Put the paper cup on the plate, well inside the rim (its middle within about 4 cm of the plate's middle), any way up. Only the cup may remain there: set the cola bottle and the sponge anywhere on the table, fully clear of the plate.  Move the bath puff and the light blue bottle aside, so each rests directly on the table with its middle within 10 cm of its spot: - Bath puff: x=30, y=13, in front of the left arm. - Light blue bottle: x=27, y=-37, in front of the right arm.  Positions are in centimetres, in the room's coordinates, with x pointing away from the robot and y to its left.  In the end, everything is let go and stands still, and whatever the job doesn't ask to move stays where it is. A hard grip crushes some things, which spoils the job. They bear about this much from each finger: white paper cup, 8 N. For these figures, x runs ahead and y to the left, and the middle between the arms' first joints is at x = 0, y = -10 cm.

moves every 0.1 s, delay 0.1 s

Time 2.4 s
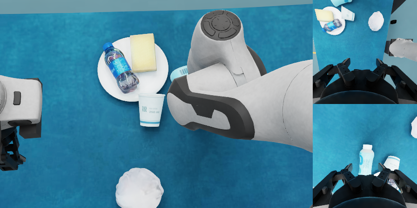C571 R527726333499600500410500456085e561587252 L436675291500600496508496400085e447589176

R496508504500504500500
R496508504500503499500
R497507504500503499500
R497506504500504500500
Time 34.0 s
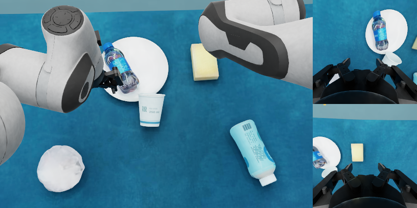C571 R547712359500600499600500508084e567589259 L464721333501600497597500524085e440588243

L514503530501492500500
L513504529501492500500
L513504529501493501500
L509503517500496501500
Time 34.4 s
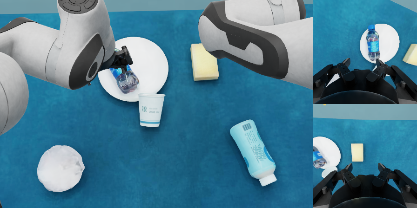C571 R547712359500600499600500508084e567589259 L469722345502600499593499536085e437593252

L508504514500496501500
L505505514500495501500
L509507518501496500500
L507506512500497500500
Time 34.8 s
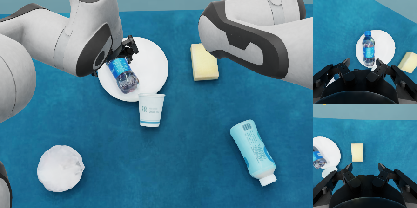C571 R547712359500600499600500508084e567589259 L473725351501600499591499541085e437597258

L503504507500497501500
L503503506500497501500
L505505506
L503505506500498500500
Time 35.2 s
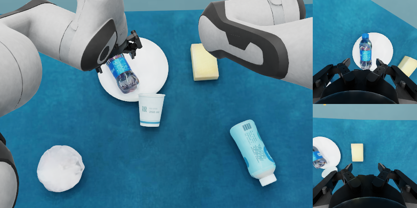C571 R547712359500600499600500508084e567589259 L474727354501600499589499545085e437600262

L501504506501497500500
L503503506
L504504505501498500500
L503503504
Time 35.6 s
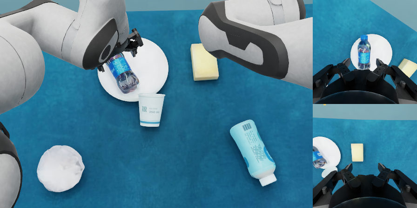C571 R547712359500600499600500508084e567589259 L475728356501600500588499548085e437601264

L501501502
hold
hold
hold
hold
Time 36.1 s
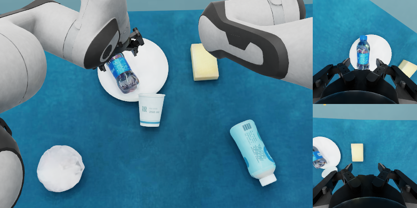C571 R547712359500600499600500508084e567589259 L475729356501600501587499548085e438602265

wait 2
L500511499499501501491
L499523499499501502491
L500529500499500501494
L501525502
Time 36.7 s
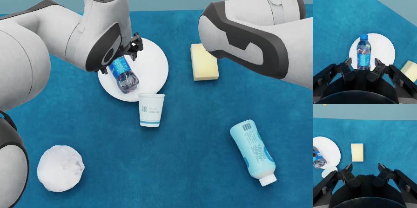C571 R547712359500600499600500508084e567589259 L475736355500600499588501548076e438604267

L499516502
L500512501
L501508501
L501503501
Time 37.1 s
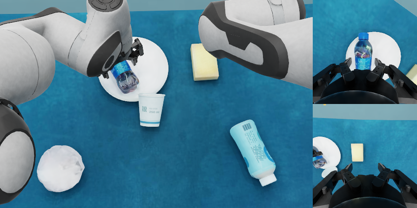C571 R547712359500600499600500508084e567589259 L475742356500600499588501548076e438608270

L500500501500500500460
L500500500500500500460
L500501499500500500460
L500501500500500500460
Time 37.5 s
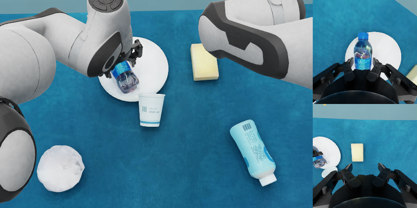C571 R547712359500600499600500508084e567589259 L475741356499600500588501548053e438608271

L500501500500500500460
L500501500500500500460
L500490500500500500460
L500478500
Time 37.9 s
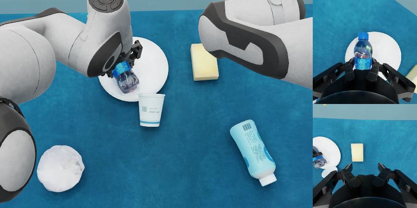C571 R547712359500600499600500508084e567589259 L475741356499600500588501548052e439606269

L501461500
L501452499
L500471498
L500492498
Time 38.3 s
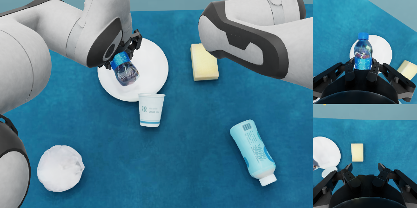C571 R547712359500600499600500508084e567589259 L475725356498600500588501548052e439602264

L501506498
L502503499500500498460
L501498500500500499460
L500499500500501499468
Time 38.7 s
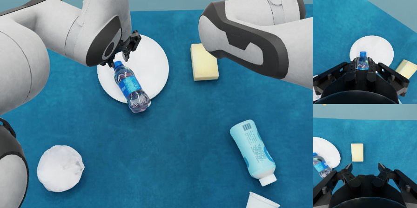C571 R547712359500600499600500508084e567589259 L475727356500600500588500548024e439601264

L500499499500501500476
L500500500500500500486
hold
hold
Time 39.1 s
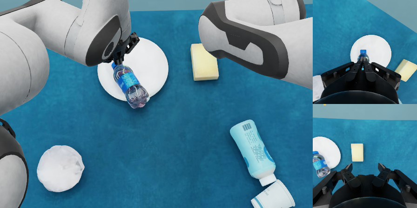C571 R547712359500600499600500508084e567589259 L475727356499600500588501548001e439601263

hold
L503501495498500498540
L506501489495500497540
L508501486494500496540
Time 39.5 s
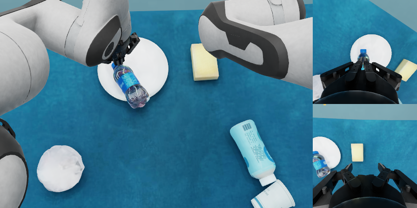C571 R547712359500600499600500508084e567589259 L476727354501600497588501548013e439601263

L507500488494500496540
L505500493496500497540
L504500493496500497540
L505499493497500497540
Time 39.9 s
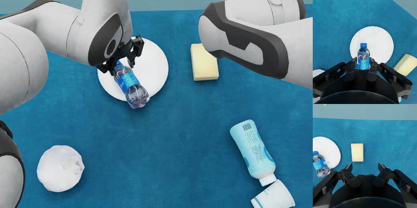C571 R547712359500600499600500508084e567589259 L478727350504599491588501548051e438601263

L505500492496500497534
L503500496498500498524
L503500496498500498515
L504499495498499497506
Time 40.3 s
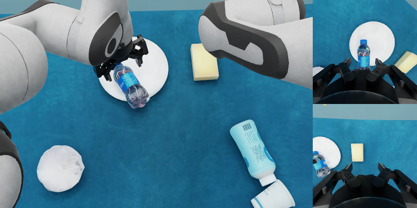C571 R547712359500600499600500508084e567589259 L479728348507599487587500549085e438601264

L505500493497500497500
L504500493497500497500
L503500496
hold
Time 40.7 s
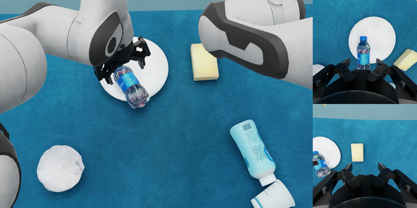C571 R547712359500600499600500508084e567589259 L481728346510598484587500549084e437601264

hold
hold
hold
hold
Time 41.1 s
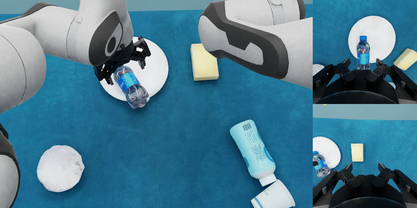C571 R547712359500600499600500508084e567589259 L481728346510598484587499549084e437602264

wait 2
L500512498499500500491
L501524495498499500491
L502530495499499500494
L503526497
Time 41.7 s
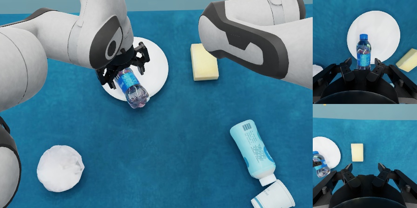C571 R547712359500600499600500508084e567589259 L481736344512598481587499550075e436604267

L502517498
L501514499
L499508500
L499503501
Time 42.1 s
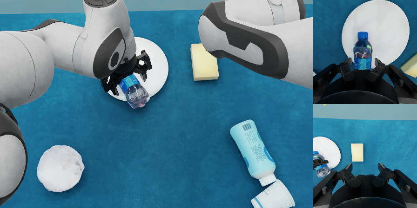C571 R547712359500600499600500508084e567589259 L482742343511598482587499550076e437607269

L499499501501500501460
L500500501501500501460
L499500500500500501460
L499501500500500501460
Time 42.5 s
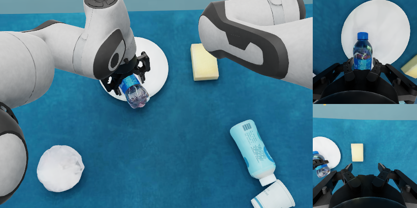C571 R547712359500600499600500508084e567589259 L482741343511598482587499550053e437607270

L499501500500500501460
L499501500500500501460
L499489500501500501460
L499478501
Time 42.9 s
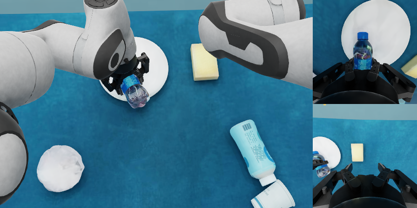C571 R547712359500600499600500508084e567589259 L482741343511598482587499550052e437605267

L499463501507500505490
L499458500512500508490
L500476497509499506490
L500495497503499502490
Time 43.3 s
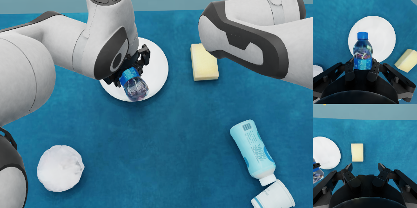C571 R547712359500600499600500508084e567589259 L482726343503600494587500550052e440598261

L497506503
L498501504
L501495501
L501496501
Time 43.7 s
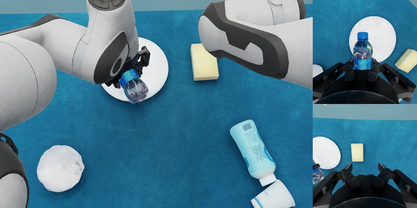C571 R547712359500600499600500508084e567589259 L482728343504600494587499550052e441597259

hold
L498501501
hold
hold
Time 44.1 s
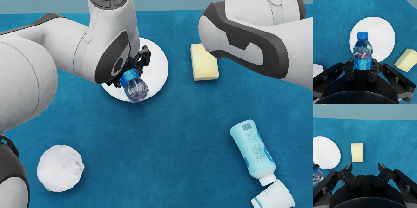C571 R547712359500600499600500508084e567589259 L482728343504600494586500550052e441597259

hold
L487502502
L474503503501501500490
L464504504502501501490
L465503503
L470501502502500501490
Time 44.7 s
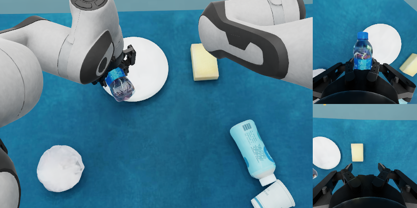C571 R547712359500600499600500508084e567589259 L469729345503600495587500550052e438597258

L469501502
L466502502502500501490
L467503502
L469503503502501501490
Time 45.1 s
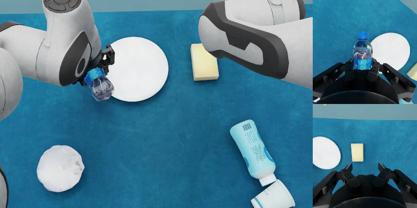C571 R547712359500600499600500508084e567589259 L456730346502600497587500550052e435596257

L468502503
L467504503502500501490
L468506503
L472512502503500500490
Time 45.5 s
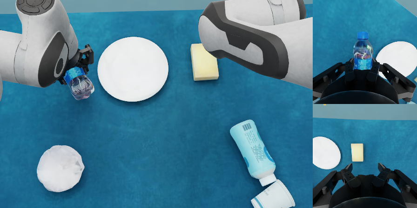C571 R547712359500600499600500508084e567589259 L442732347500600499587500550052e431597257

L477515502
L484512502
L492511502
L497511503
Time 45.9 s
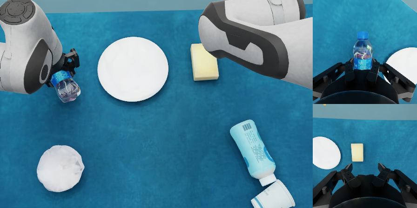C571 R547712359500600499600500508084e567589259 L435737347501600501587499550052e428599259

L496514501
L496512501
L497506502
L499505502
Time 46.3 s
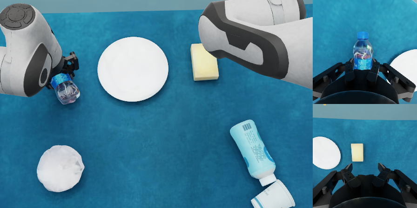C571 R547712359500600499600500508084e567589259 L434741347501600501587499550052e427601261

L500507501
L499509501
L499507502
L499504502501500501527
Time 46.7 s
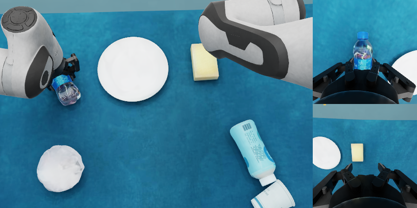C571 R547712359500600499600500508084e567589259 L434744347501600501587499550052e427602263

L500502501501500501527
L500501501500500501527
L499501499500500500520
L499501499500500500510
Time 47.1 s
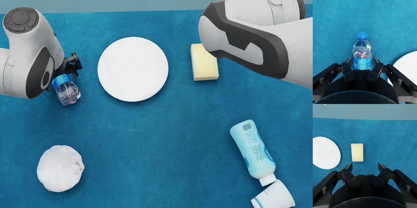C571 R547712359500600499600500508084e567589259 L434744348500600501587499549077e427603263

hold
hold
hold
R503502488500498500500 L500488499
R507505476500497500500 L499474500
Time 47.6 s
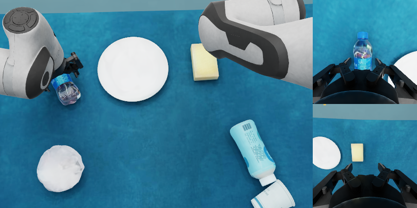C571 R547712358501600499600500509084e567588257 L434744348500600502587499549078e427601261

R508506471500497500500 L499462499499500500506
R506505476501497500500 L500462497499500500506
R504504482501497500500 L501470497499500500505
R505504481500497501500 L498471494
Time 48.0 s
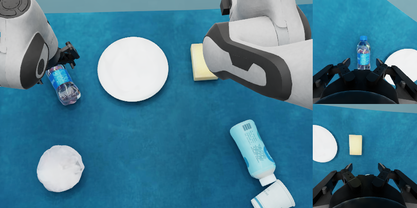C571 R550714347501600500599499513084e566586251 L433728348499600502587500549084e430595254

R506504479500497501500 L494469492
R505504481 L493469491
R505504480501497500500 L491471488
R505505479500496500500 L491473487
